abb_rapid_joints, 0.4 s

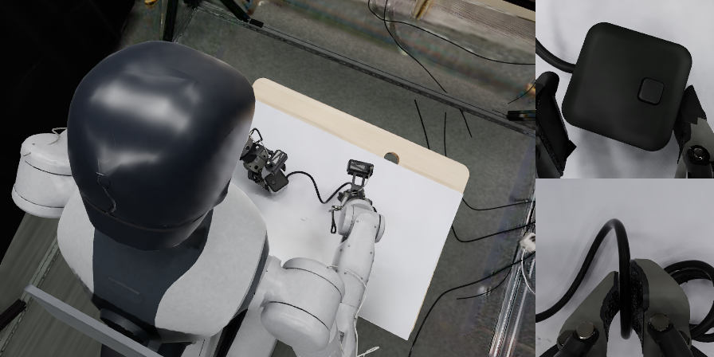R joints -102 -64 90 -110 -66 -3 55, 360 -283 93, 52 14 -84, 23 -97 -2, 7. L joints 47 -70 -13 -65 77 -41 1, 306 -49 47, -11 -75 -65, -99 15 -1, 69. Camera -7 -178 1291, 24 11 -96, 44 -90 0
T_ROB_R: MoveAbsJ [-101.6,-64.1,89.7,-110.1,-66.1,-3.3,55.0], vmax, fine, tool0;
T_ROB_R: g_MoveTo 6.9;
T_ROB_L: MoveAbsJ [47.4,-70.3,-13.2,-64.9,77.4,-40.6,0.8], vmax, fine, tool0;
T_ROB_L: g_MoveTo 69.5;

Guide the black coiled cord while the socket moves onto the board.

T_ROB_R: MoveAbsJ [-84.9,-53.2,90.3,-89.3,-56.5,-27.7,52.0], vmax, fine, tool0;
T_ROB_R: g_MoveTo 0.0;
T_ROB_L: MoveAbsJ [55.6,-80.2,-17.7,-68.2,71.1,-22.7,-15.6], vmax, fine, tool0;
T_ROB_L: g_MoveTo 50.1;
